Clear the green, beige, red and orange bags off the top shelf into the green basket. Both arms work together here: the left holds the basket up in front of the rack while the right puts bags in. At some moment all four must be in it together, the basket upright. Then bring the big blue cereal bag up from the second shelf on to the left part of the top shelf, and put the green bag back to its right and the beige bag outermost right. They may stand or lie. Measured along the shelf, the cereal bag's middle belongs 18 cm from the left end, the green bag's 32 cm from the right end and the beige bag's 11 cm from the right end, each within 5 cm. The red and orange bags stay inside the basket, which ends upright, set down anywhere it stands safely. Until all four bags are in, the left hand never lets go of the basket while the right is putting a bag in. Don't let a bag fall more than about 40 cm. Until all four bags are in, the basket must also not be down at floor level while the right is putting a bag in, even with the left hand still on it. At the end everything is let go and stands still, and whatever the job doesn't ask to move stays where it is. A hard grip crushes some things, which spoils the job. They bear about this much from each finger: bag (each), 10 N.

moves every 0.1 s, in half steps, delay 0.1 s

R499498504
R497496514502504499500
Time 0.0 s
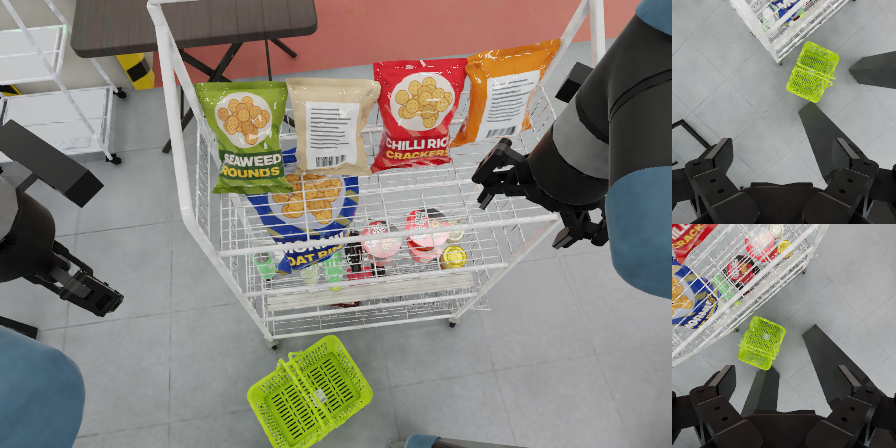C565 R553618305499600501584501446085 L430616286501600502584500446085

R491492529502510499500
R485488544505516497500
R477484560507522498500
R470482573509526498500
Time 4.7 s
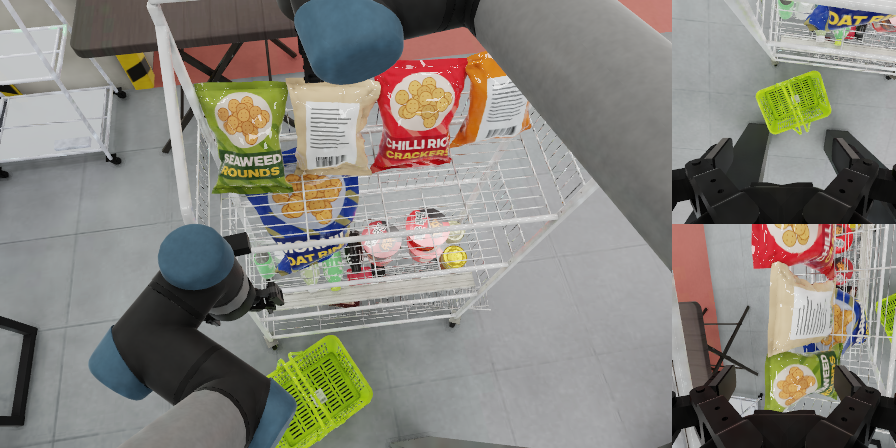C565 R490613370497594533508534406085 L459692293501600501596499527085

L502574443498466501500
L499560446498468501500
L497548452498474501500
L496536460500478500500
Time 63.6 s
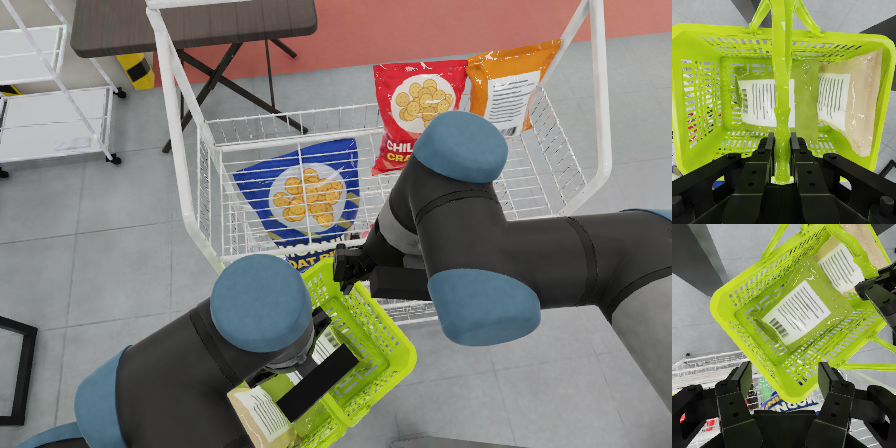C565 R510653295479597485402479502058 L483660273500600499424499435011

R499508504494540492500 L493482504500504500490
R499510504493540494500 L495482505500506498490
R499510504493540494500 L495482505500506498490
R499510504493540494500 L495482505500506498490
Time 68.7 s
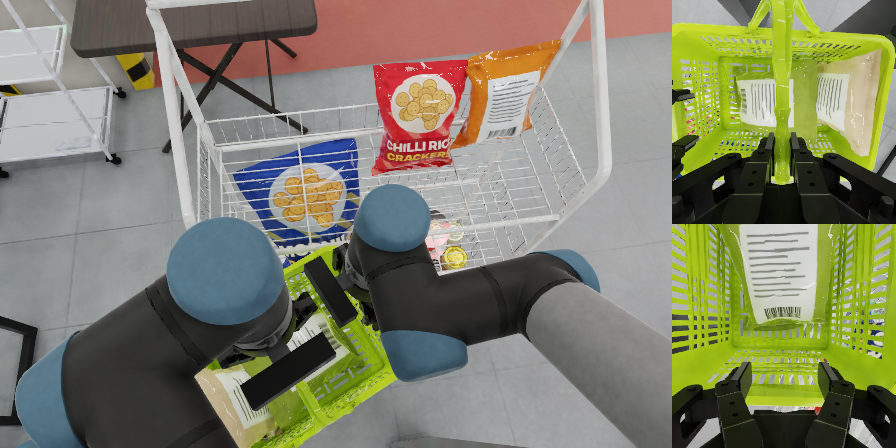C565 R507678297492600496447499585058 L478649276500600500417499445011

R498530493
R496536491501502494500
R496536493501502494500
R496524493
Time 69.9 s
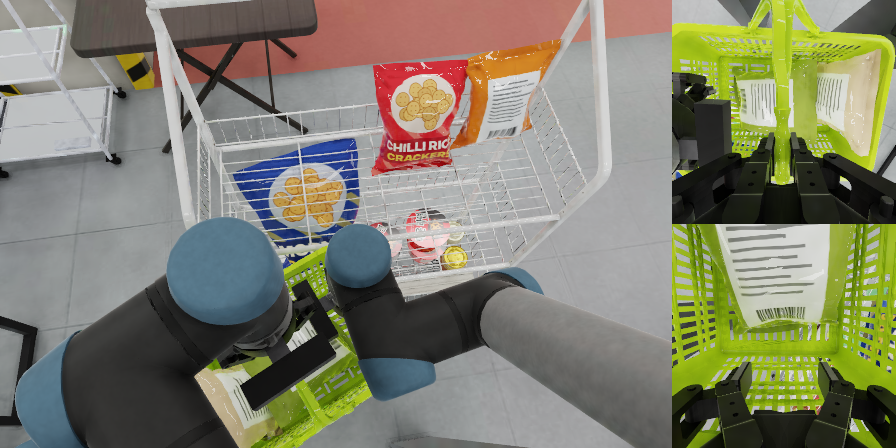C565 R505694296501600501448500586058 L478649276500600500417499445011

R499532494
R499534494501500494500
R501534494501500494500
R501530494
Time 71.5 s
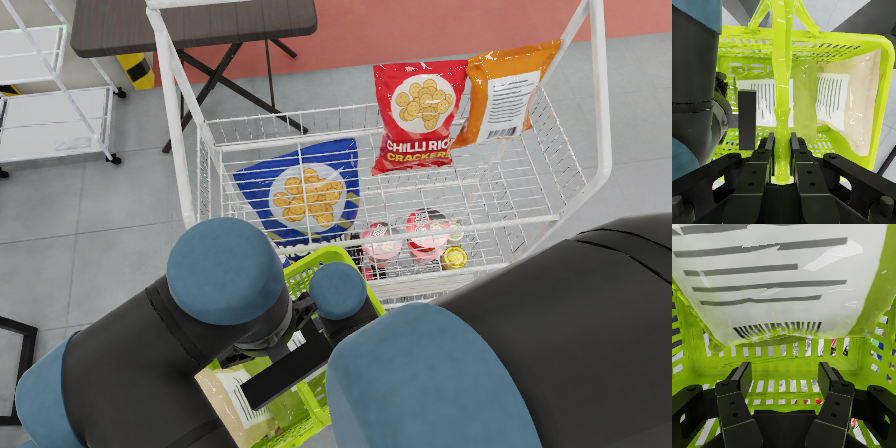C565 R506714296509599506449499586058 L478649276500600500417499445011

R501528496500498498500
R501534496
R499530496
R493524494498500501500
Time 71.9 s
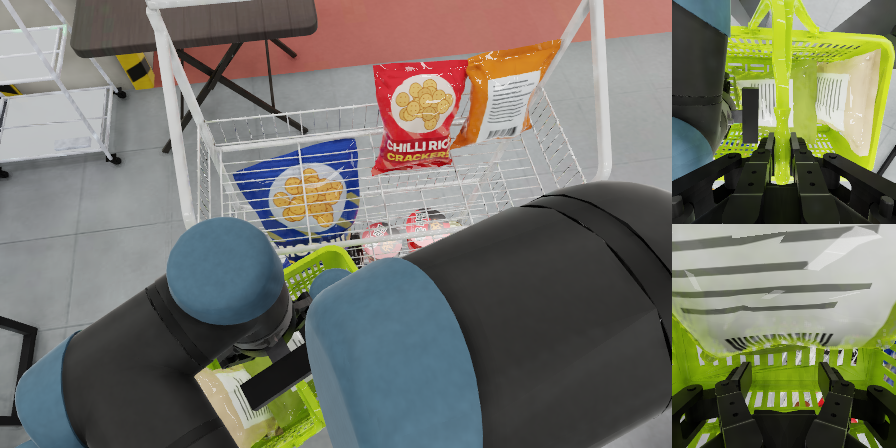C565 R506719295510599506449500586058 L478649276500600500417499445011

R488516491497500505500
R482510489494500507500
R482506487494498509500
R481506487494498509500
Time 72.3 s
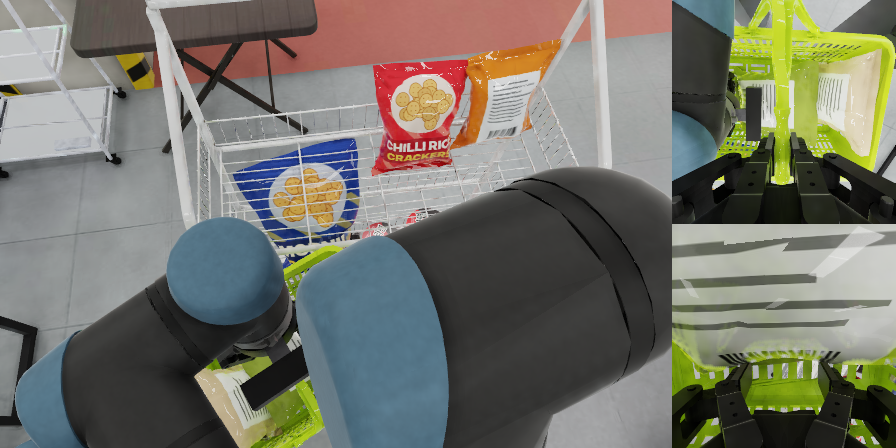C565 R504722294507600504449500586058 L478649276500600500417499445011

R481504487494498509500
R488504491497500505500
R490502491497500505500
R488502491496500507500
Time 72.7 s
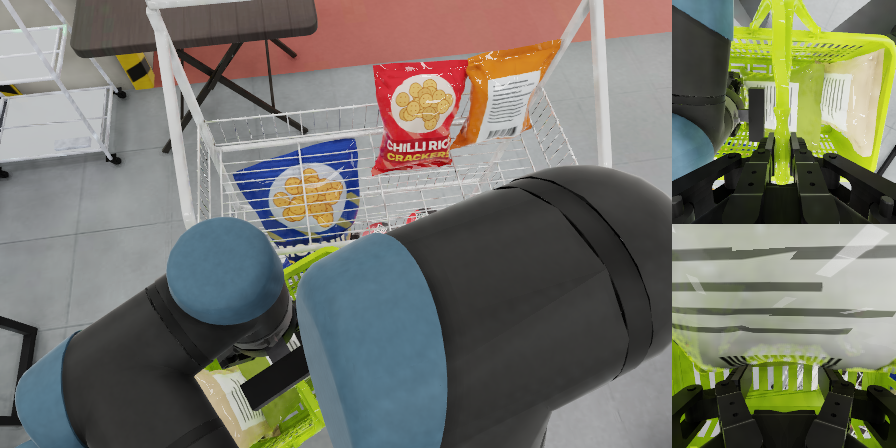C565 R501723292502600501448500586058 L478649276500600500417499445011

R488502491494500507500
R490502491497500505500
R490500491497500505500
R490500491497500505500
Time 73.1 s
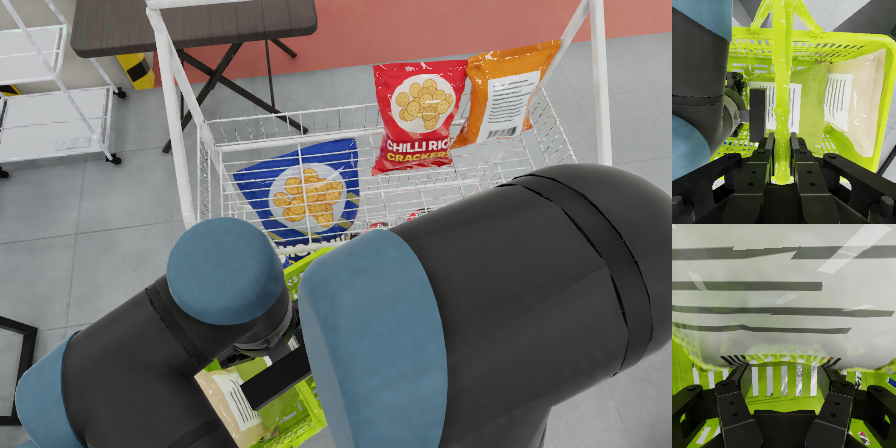C565 R499723291498600499449500586058 L478649276500600500417499445011

R492502492497500505500
R494502492497498503500
R494502492497498503500
R494500492497500503500
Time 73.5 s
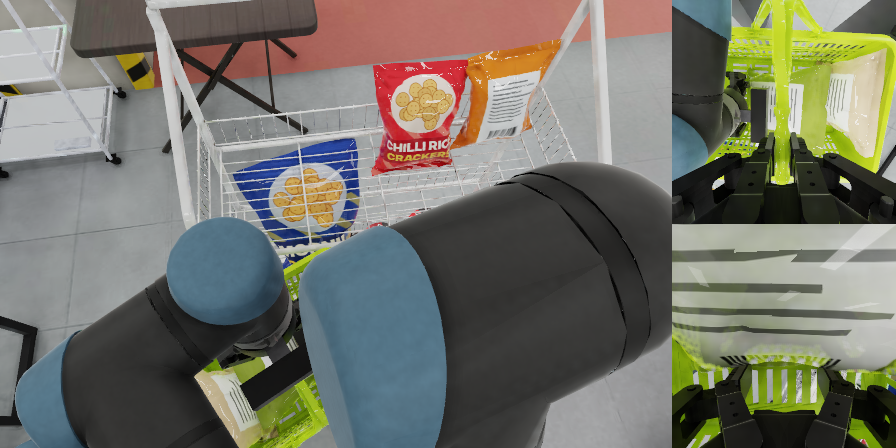C565 R497723290495600497448500586058 L478649276500600500417499445011

R493500494497500503500
R493500494497500503500
R497500495
R497500497499500504500
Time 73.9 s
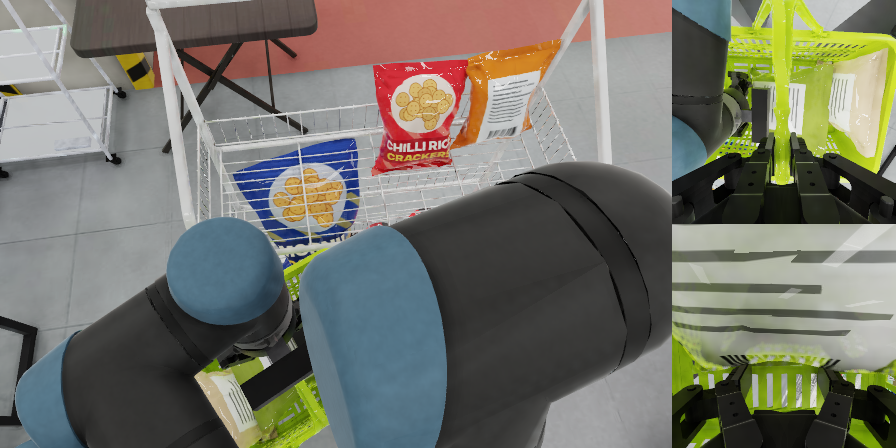C565 R496723289492600495448500586058 L478649276500600500417499445011

R497500495
R495500495497500503500
R498502493
R495502495
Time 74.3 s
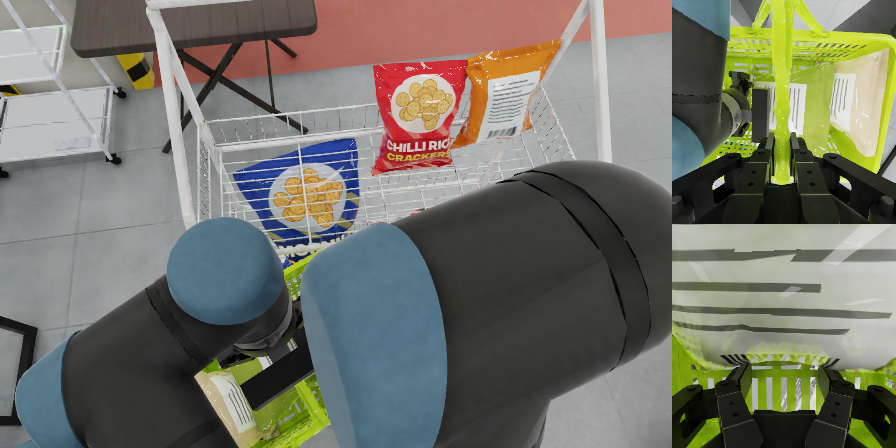C565 R495723289491599495449500586058 L478649276500600500417499445011

R495500495500500502500
R495500495497500503500
R497500495
R497502495
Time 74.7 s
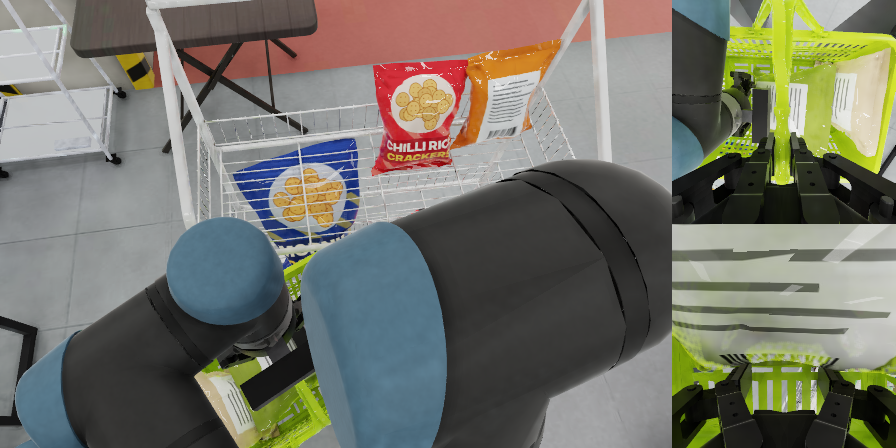C565 R494723288489599494449500586058 L478649276500600500417499445011

R495502495500498502500
R495500495
R497500495
hold
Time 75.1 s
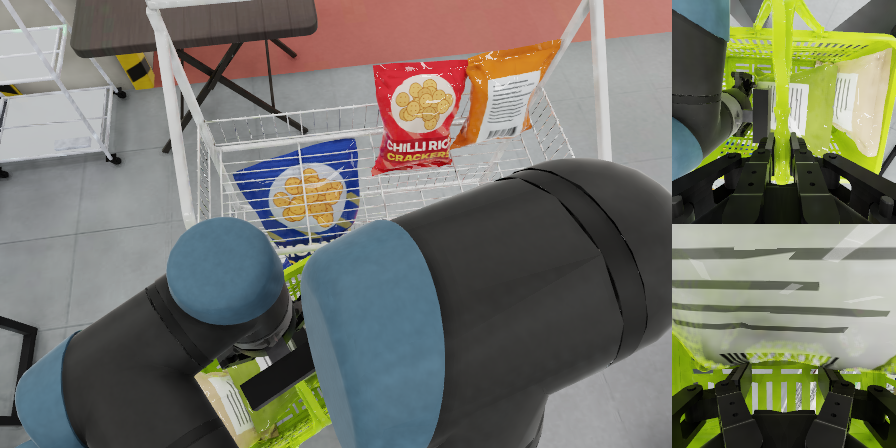C565 R493723288488599493448500586058 L478649276500600500417499445011

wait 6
R497500497497500503500
R495500497497500505500
R489502493494500509500
R488502491493500511500
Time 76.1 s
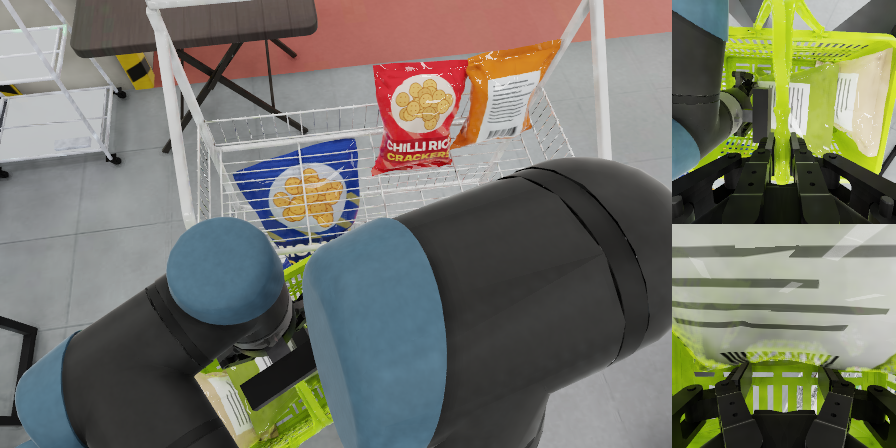C565 R492723287486599491448500585058 L478649276500600500417499445011

R484502490491500512500
R483502492493500513500
R483502492493502513500
R483502492493502513500
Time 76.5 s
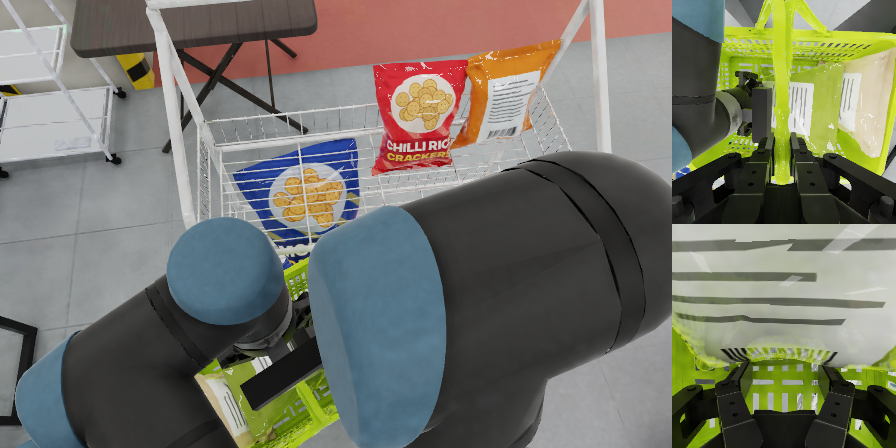C565 R489724285478597487448500585058 L478649276500600500417499445011

R489502495494502509500
R491502496494500509500
R491502496496500507500
R491502496496500507500
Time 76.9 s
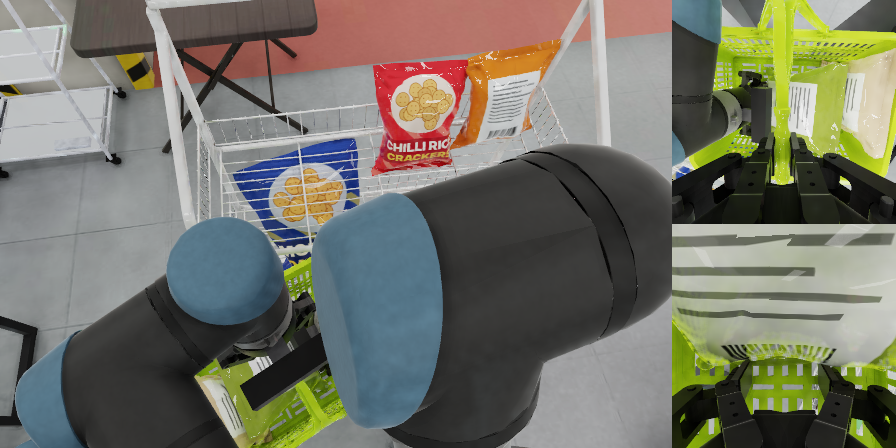C565 R487724284472595483448500586058 L478649276500600500417499445011

R490502498496500507500
R492500498496500507500
R492500498496502507500
R494500499
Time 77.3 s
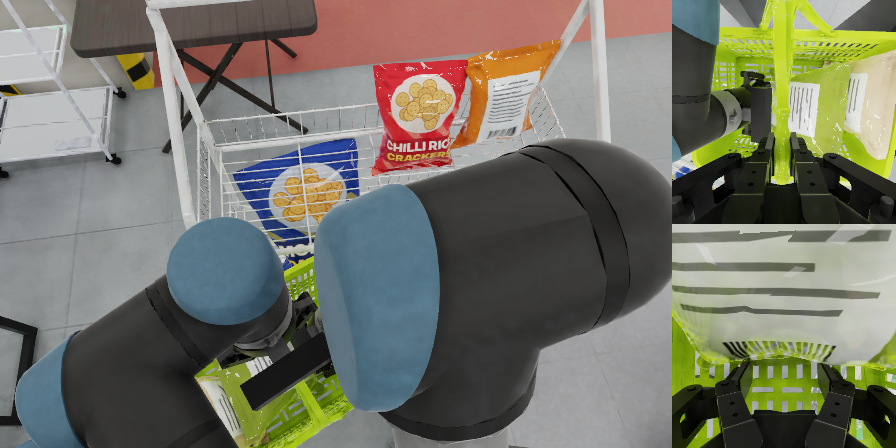C565 R485724283468593481448500585058 L478649276500600500417499445011

R494502499497502503500
R495502497497500503500
R495502497497500505500
R496502499
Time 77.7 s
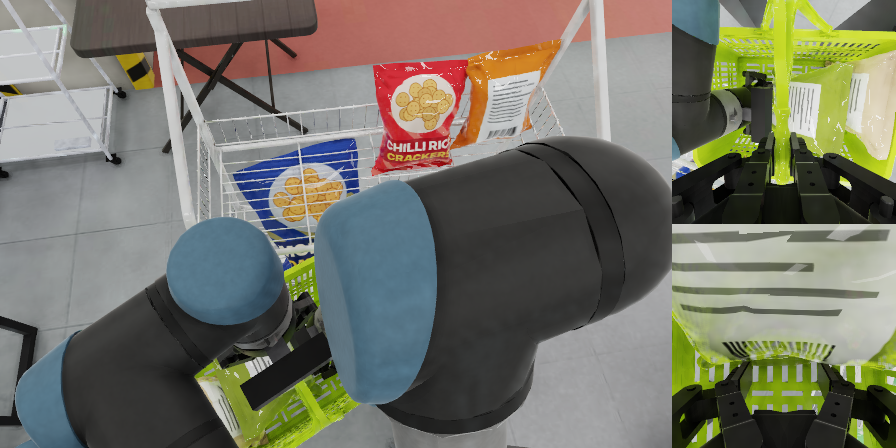C565 R484724282466592480448500586058 L478649276500600500417499445011

R496502499497500503500
hold
R496500499497500503500
R496500501
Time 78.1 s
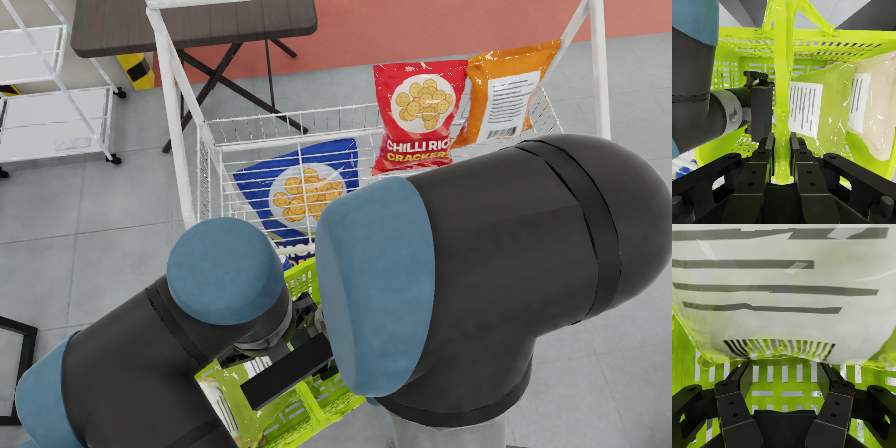C565 R483724281464591478448500585058 L478649276500600500417499445011

R496502501497502503500
R496502501
R496502501497500503500
R496500501499500504500
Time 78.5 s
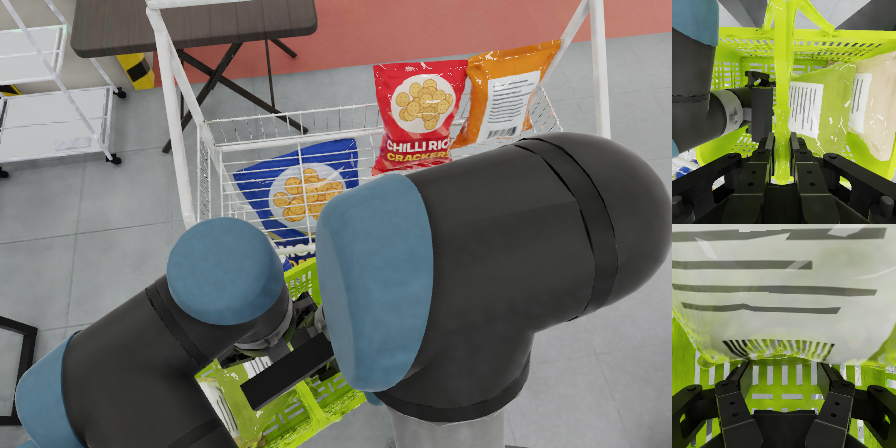C565 R482724281462590477448500586058 L478649276500600500417500445011

hold
R498502501499502504500
R498502501
hold
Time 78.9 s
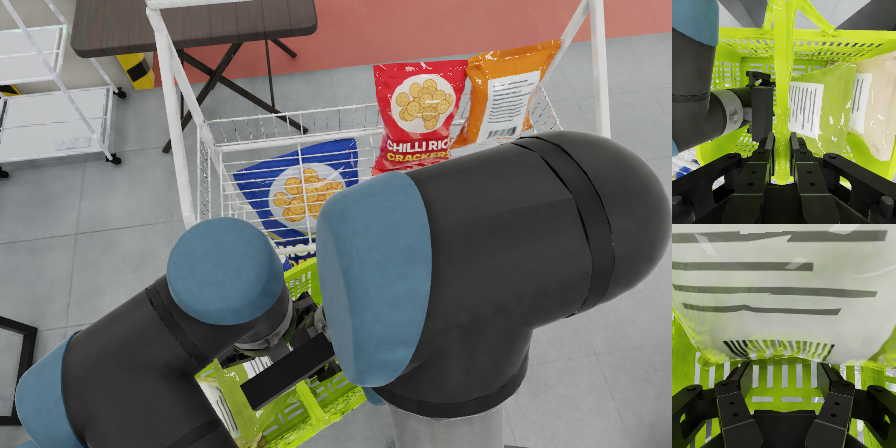C565 R481724280460589476448500585058 L478649276500600500417500445011

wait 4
R498500501
R496500499
R492500498
R490502498
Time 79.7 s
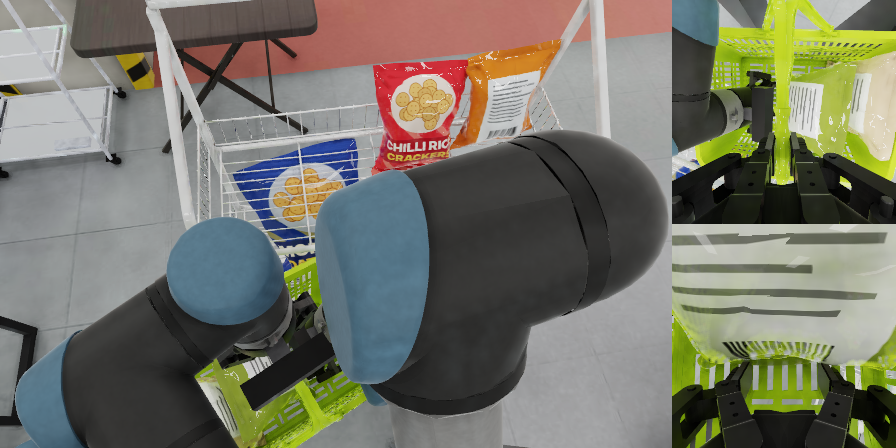C565 R481724280460588476448500586058 L478649276500600500417499445011

R490502498
R494500499
R494500499
R492500498
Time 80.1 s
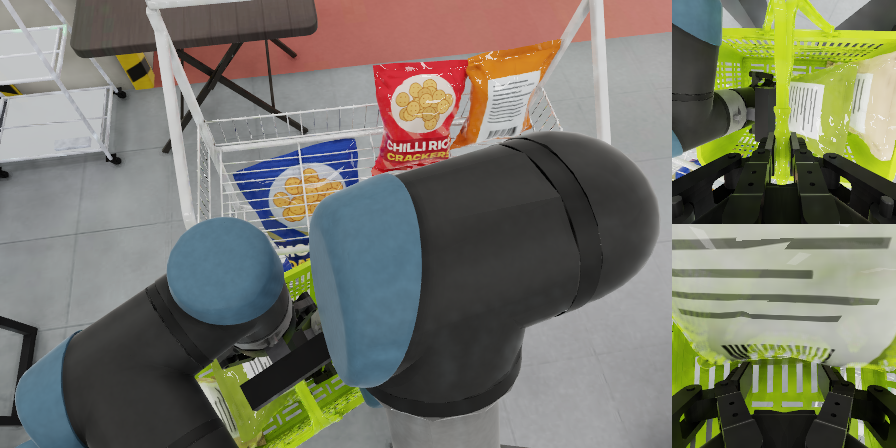C565 R480724279460588476449500586058 L478649276500600499417499445011

R493500496
R492500498
R494500499
R492500498
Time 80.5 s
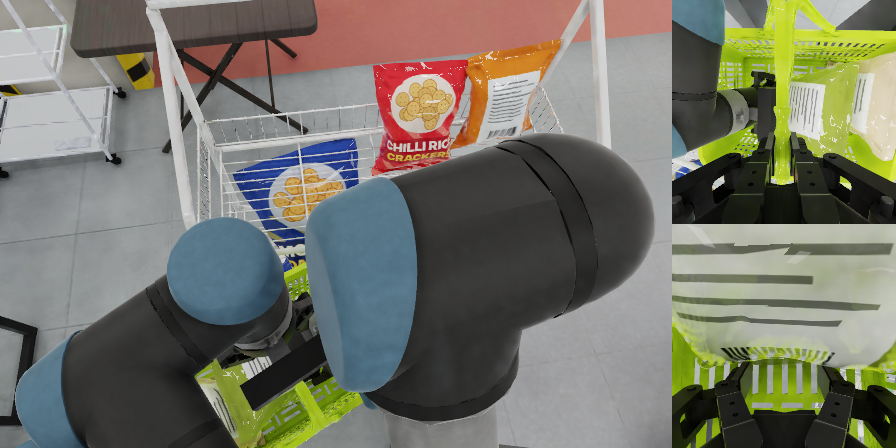C565 R479724279460589476449500586058 L478649276500600499417499445011

R494500499500500498500
R493500496
R494500499
R494500499
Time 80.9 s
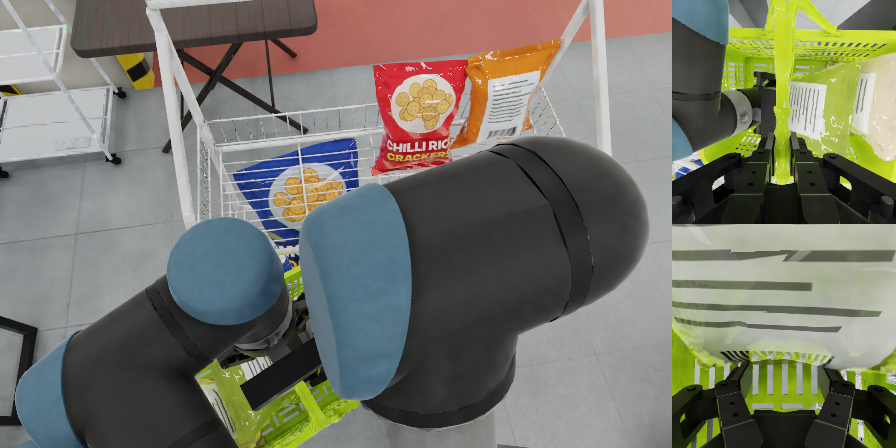C565 R478724278461589476449500586058 L478649276500600499417499445011

R494500499
R494500499
R494500499
R494500499
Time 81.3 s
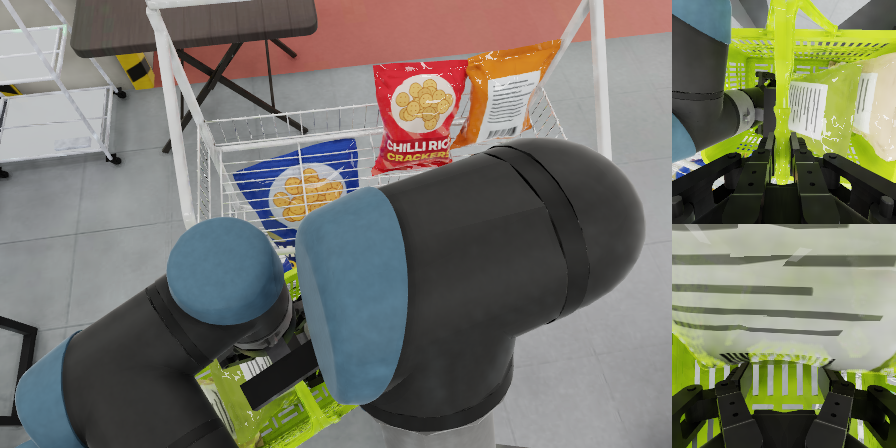C565 R477724278461589476449500586058 L478649276500600500417499445011

R494500501
R496500501
hold
hold
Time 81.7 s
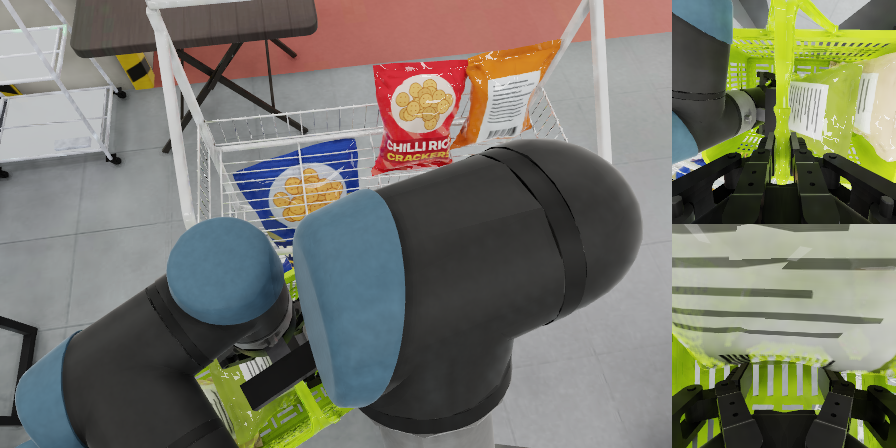C565 R477724278461589476449500586058 L478649276500600500417499445011

hold
R496500499
R496500499
R492500498
R493500496
R491500496
R495500497500500502500
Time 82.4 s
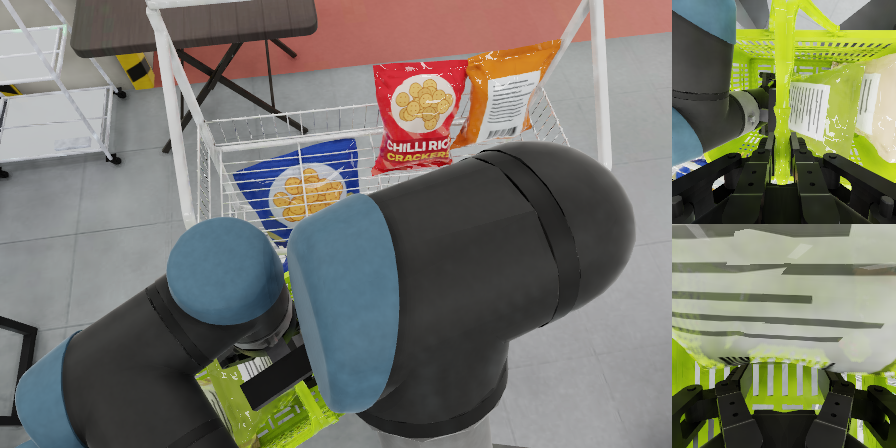C565 R475724277461589476449500586058 L478649276500600500417499445011

R495500497
R497500497
R497500497
R497500497
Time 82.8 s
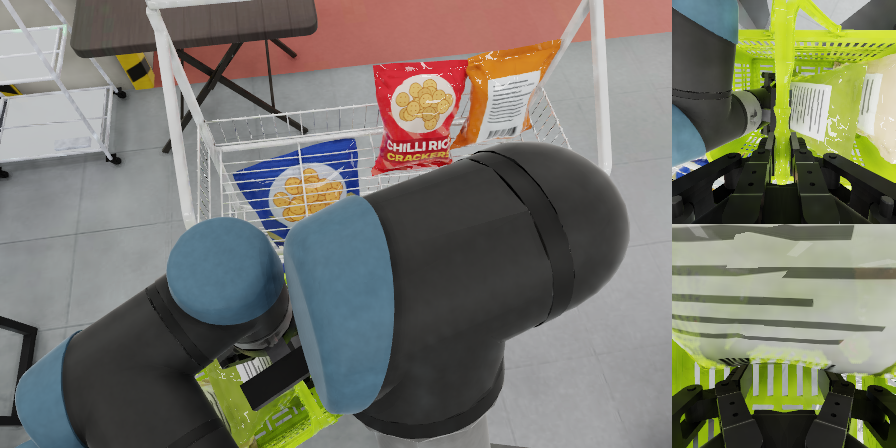C565 R474724276460589476449500586058 L478649276500600500417499445011

R497500497500500502500
R497500497
R495500497
R497500497
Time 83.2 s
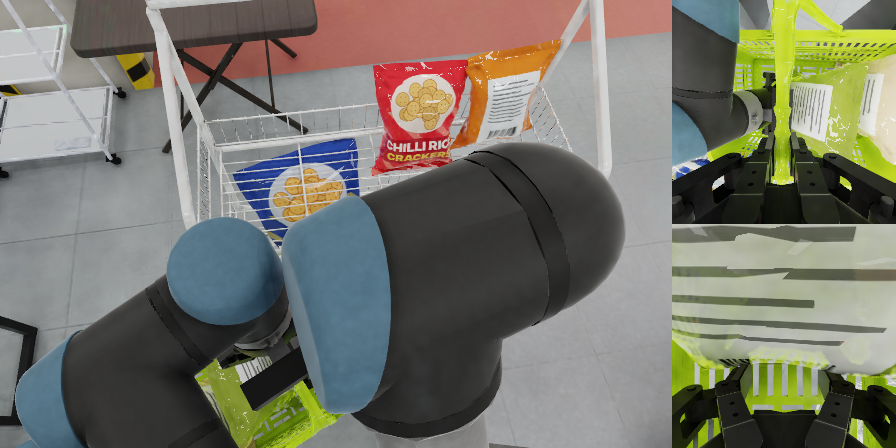C565 R474724276459588476449499586058 L478649276500600500417499445011

R497500497498500501500
R497500497
R497500497
R496500499
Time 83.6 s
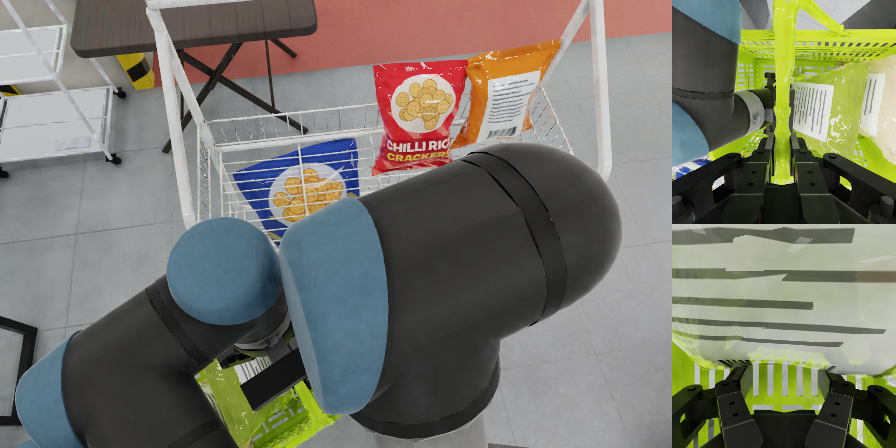C565 R473724275459588475449500586058 L478649276500600500417499445011

R496500499
hold
hold
hold
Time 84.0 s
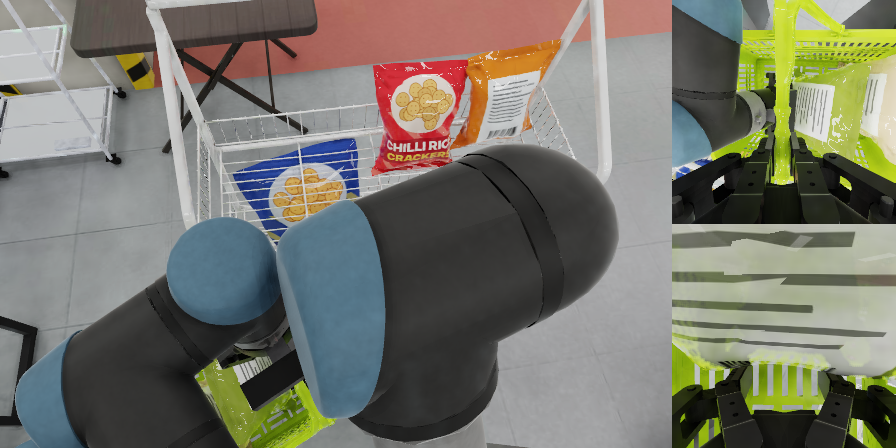C565 R472724275459588475449500586058 L478649276500600500417499445011

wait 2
R502500500
hold
R504498501
R506496501
R507494504
R507494504
R507494504
R507494504
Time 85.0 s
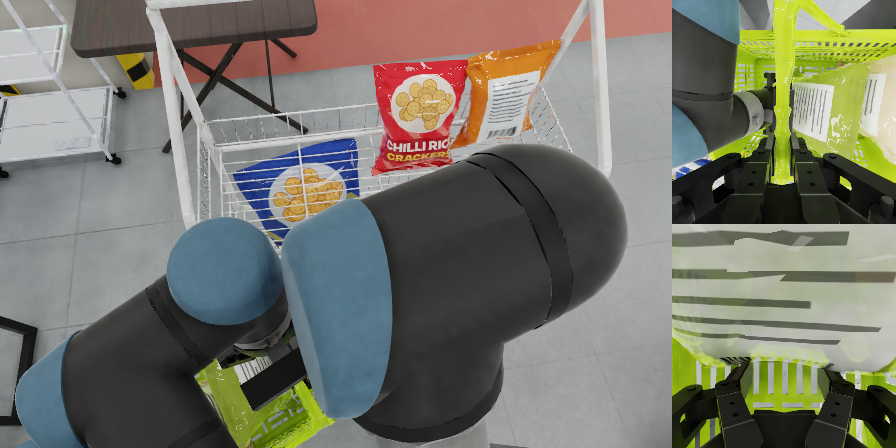C565 R473723276459588475448500586058 L478649276500600500417499445011

R507494504
R507494504502500499500
R507494504
R507494504
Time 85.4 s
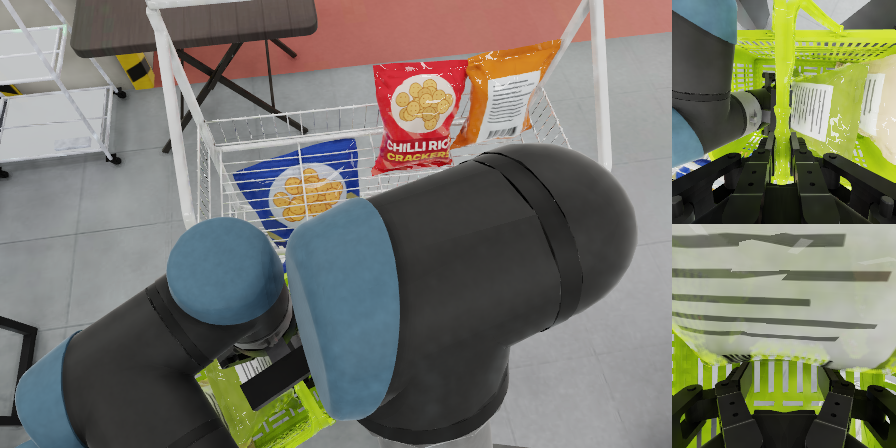C565 R474723276459588475448500586058 L478649276500600500417499445011

R505494503
R505494503
R503496503
R504498501
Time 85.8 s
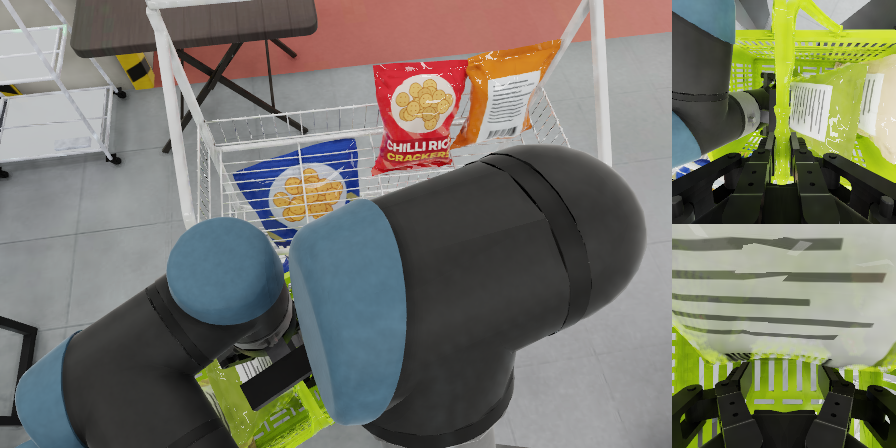C565 R475722277459588475448500586058 L478649276500600500417499445011

hold
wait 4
R500496500
R500494502 L500500500500502498490
R500496500
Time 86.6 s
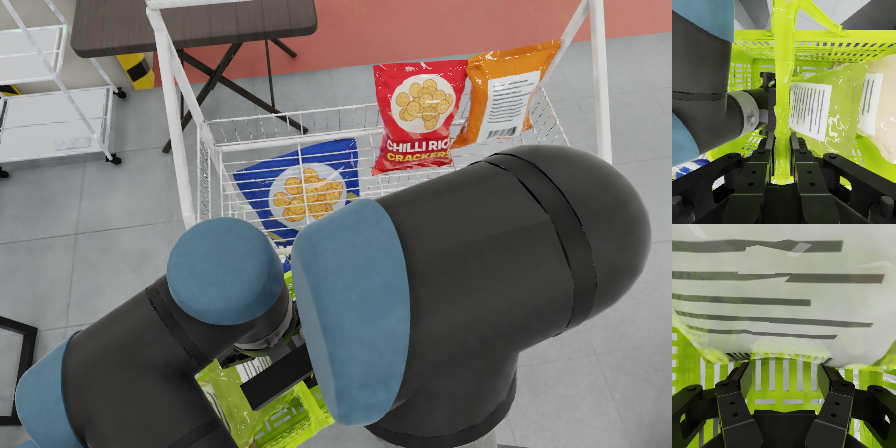C565 R475722277459588476448500586058 L478649276500600500417500445011

L500500500503500497490
hold
L500502500503500495490
L502502500503502495490
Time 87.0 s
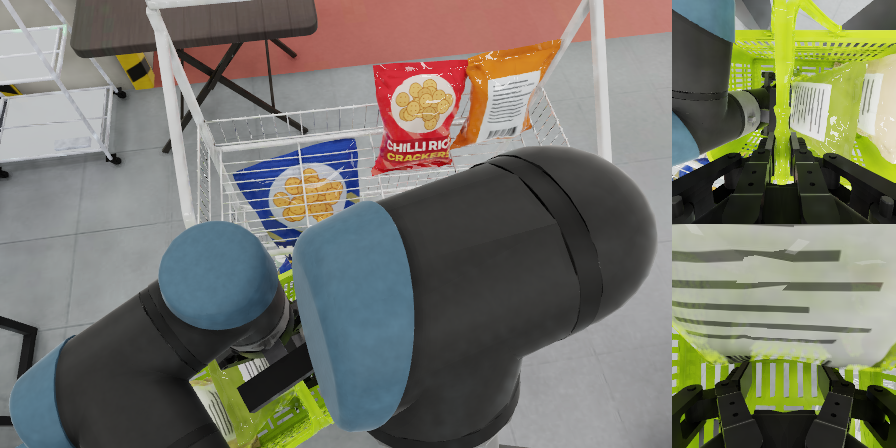C565 R475722277459588476448500586058 L478649276501600501417502445011

L502502500504500493490
L502500500503500495490
L500500500503500495490
L500500500503500495490
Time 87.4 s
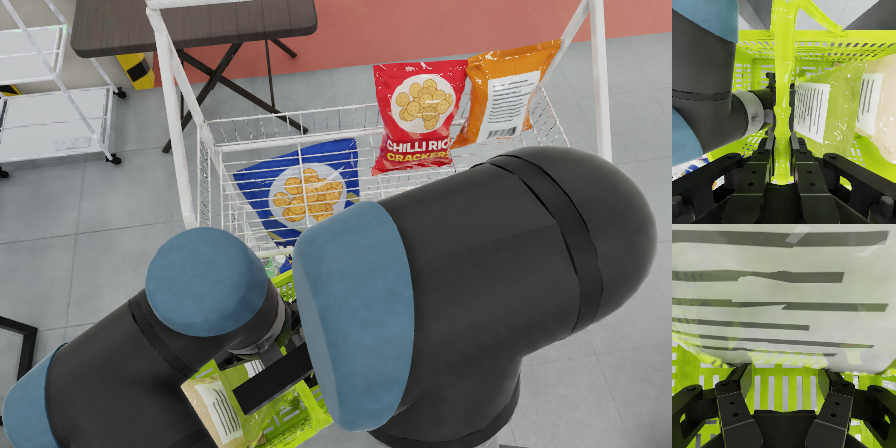C565 R475722277459588476448500586058 L478649276505600503417505445011

L500500500503500495490
L500500500503500495490
L500502500
hold
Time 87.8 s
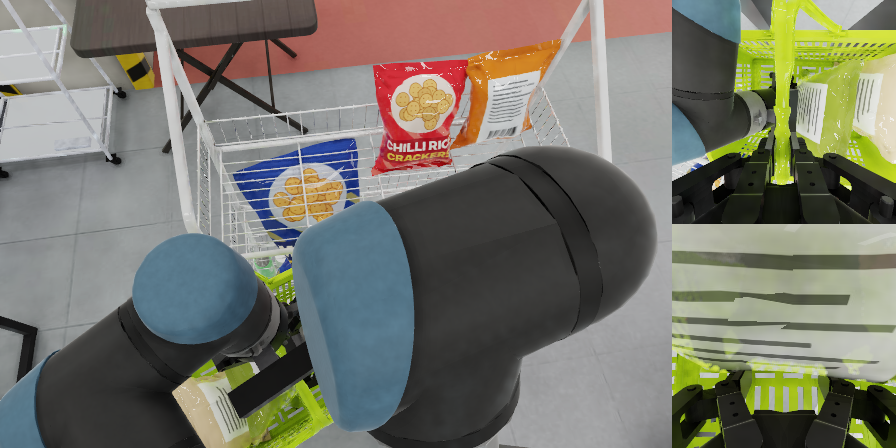C565 R475722277459588476448500586058 L478649276507600504417509445011

hold
hold
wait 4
L500500500500500498490
hold
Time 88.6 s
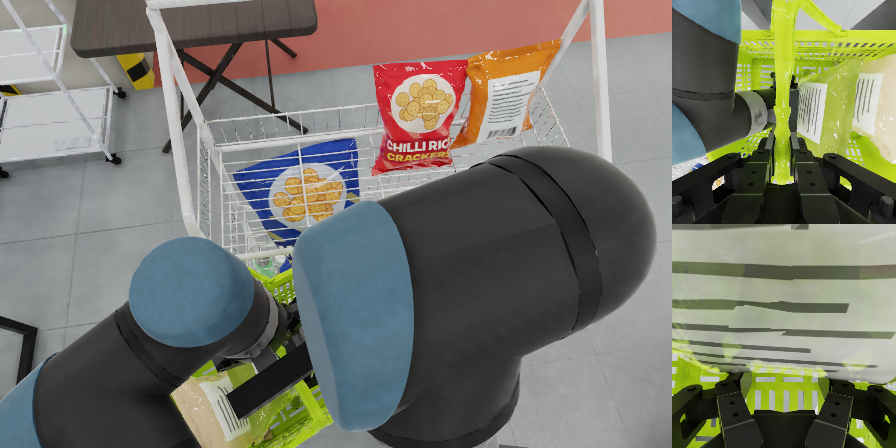C565 R475722277459588476448500586058 L478649276508600505417509445011

L500498500503500495490
L502498500503500495490
L502500500503500495490
L501500502503500495490
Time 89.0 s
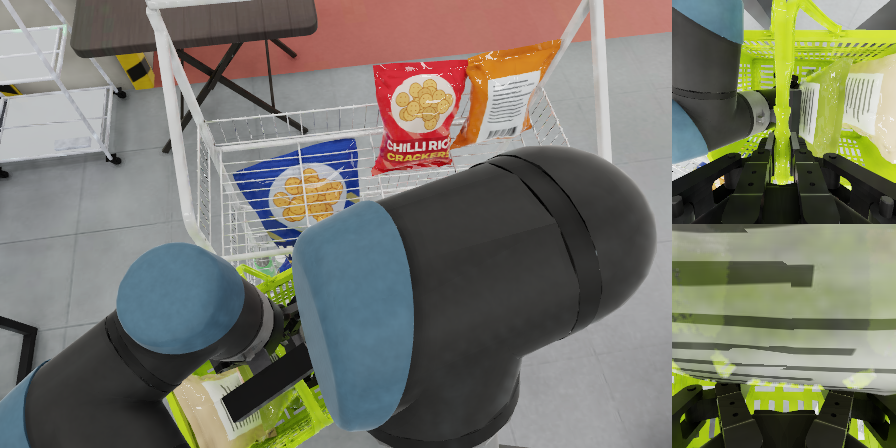C565 R475722277459588476448500586058 L478649276511599506417513445011

L500500502503500495490
L500500500503500495490
hold
hold
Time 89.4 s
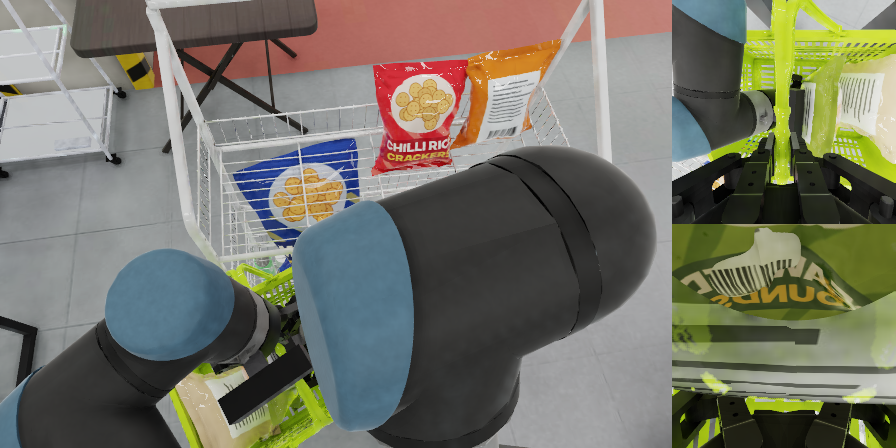C565 R475722277459588476448500586058 L478649276514599508418516446011

hold
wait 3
R501500502500500498500 L502500500500500498490
R503500503 L502500500503500497490
R509500506503500497500 L500500500503500495490
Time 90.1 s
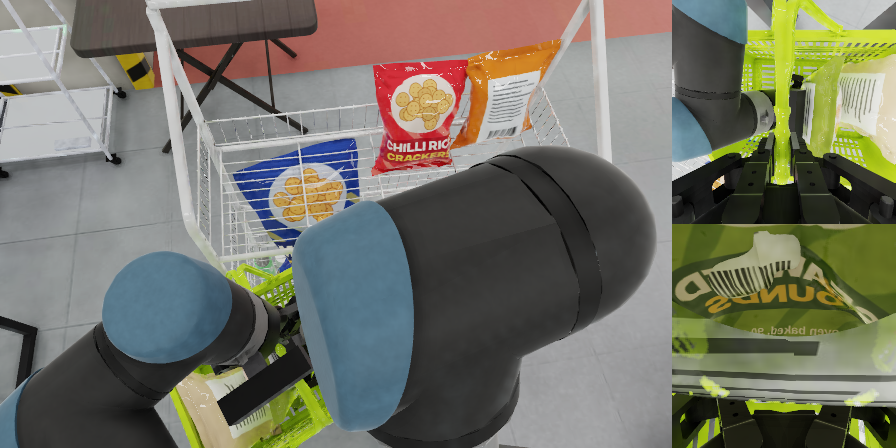C565 R475722277460588476448500586058 L478649276515599509418517446011

R512498509503500495500 L500500500503500495490
R518498513506500493500 L500500502503500495490
R518496513504500493500 L501500502504500493490
R519498515506500493500 L500498502504500493490
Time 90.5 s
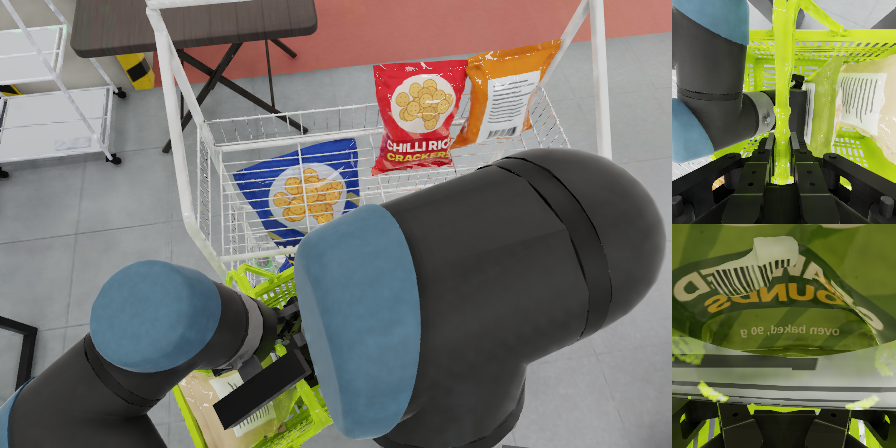C565 R478722278463590477448500586058 L479649276518598511418521446011

R519496515506500493500 L500498500504500491490
R519496515506500493500 L500500500504500493490
R517496514505500495500 L500502500504500493490
R512496511 L500500502
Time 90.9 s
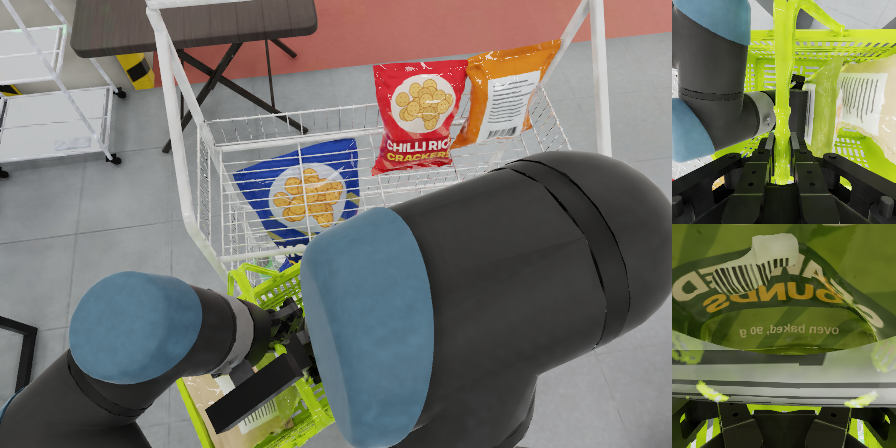C565 R481722280467592480448500586058 L479649276523597513420526447011

R508496508502500499500
R509496506503500497500
R511496507
R518492513506500493500
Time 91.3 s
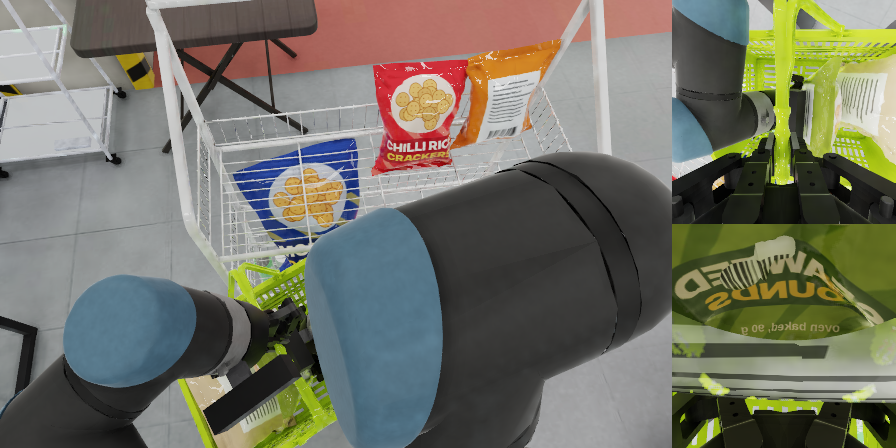C565 R483722281469593481448500586058 L479649276524596514420527447011

R521488515506500491500
R526486519507500487500
R527488517507500487500
R527486517507500487500
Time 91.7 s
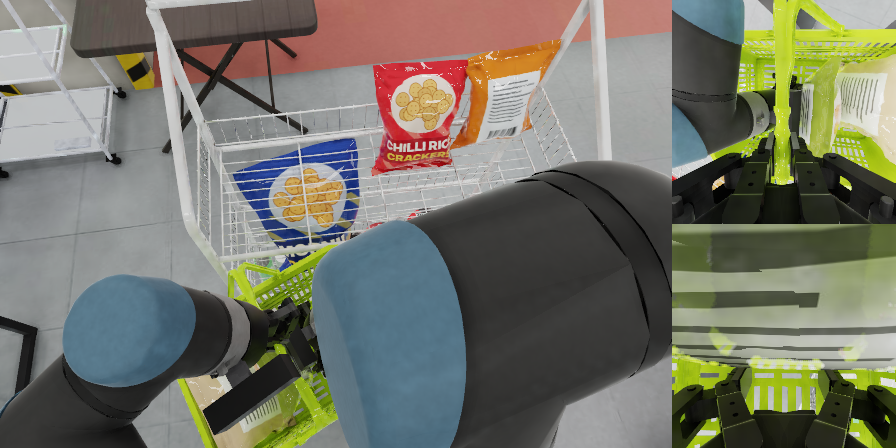C565 R487720284476596485448501586058 L479649276524596514420527447011

R527484517509500490500
R516488512506500493500
R514484510505500495500
R514478510503500495500
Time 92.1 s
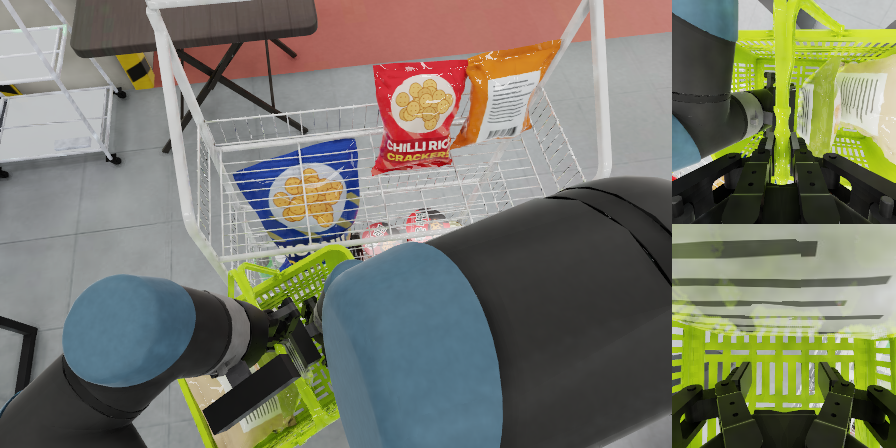C565 R491718286481597488448500586058 L479649276524596514420527447011

R518470513506500493500
R514478512503500495500
R512476511503500495500
R514474510503500495500
